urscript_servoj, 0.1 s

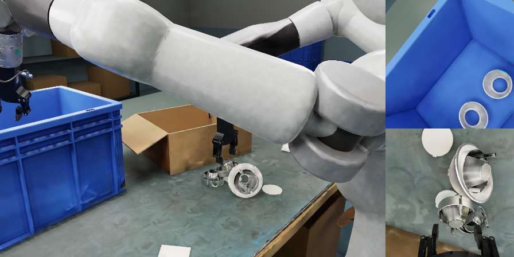R joints 118 3 -128 -75 18 -40 64, 432 -9 88, 3 -10 -100, -17 98 -10, 56. L joints -117 37 126 -27 -44 33 -69, 634 483 262, 47 2 -88, -58 -75 -32, 37. Camera -195 628 479, 73 -60 -33, -63 -77 0
servoj([2.0635, 0.0543, -2.2426, -1.3048, 0.3078, -0.6993, 1.1101]) # right
rq_move(51) # right
servoj([-2.0339, 0.6399, 2.1982, -0.4789, -0.7737, 0.5756, -1.2016]) # left
rq_move(117) # left

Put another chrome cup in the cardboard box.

servoj([2.0341, 0.0573, -2.2469, -1.3060, 0.2820, -0.6872, 1.0905]) # right
rq_move(49) # right
rq_move(115) # left
